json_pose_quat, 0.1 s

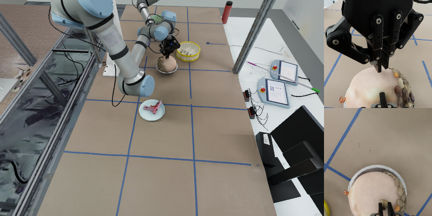R 398 -62 171, -5 6 -100, -84 -54 1, 13. L 391 -3 146, 5 -71 -71, -100 -7 0, 0. Camera 422 -1139 995, -3 58 -82, 100 6 0
{"right": {"position": [0.398, -0.062, 0.171], "rotation": [0.014, -0.877, 0.480, 0.034], "gripper": 0.013}, "left": {"position": [0.391, -0.003, 0.146], "rotation": [0.260, 0.677, -0.629, 0.282], "gripper": 0.000}}

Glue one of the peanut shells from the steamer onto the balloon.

{"right": {"position": [0.397, -0.063, 0.161], "rotation": [0.013, -0.877, 0.479, 0.033], "gripper": 0.000}}
